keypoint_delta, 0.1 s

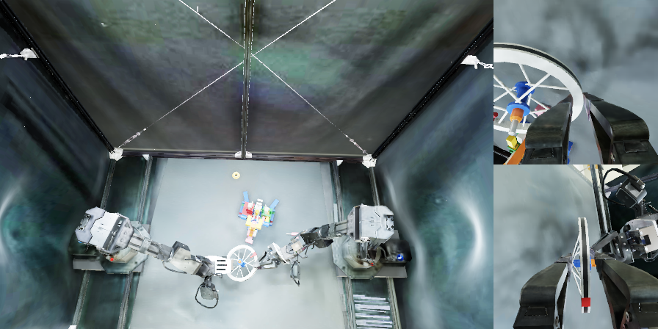R 69 1172 132, -84 30 -46, -41 -90 16, 21. L -50 1216 149, 41 91 11, -91 40 6, 10. Camera 1269, 2 90 43, 100 -3 0

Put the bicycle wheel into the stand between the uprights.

R499499499502503500498494501 L500500500510496499491504501
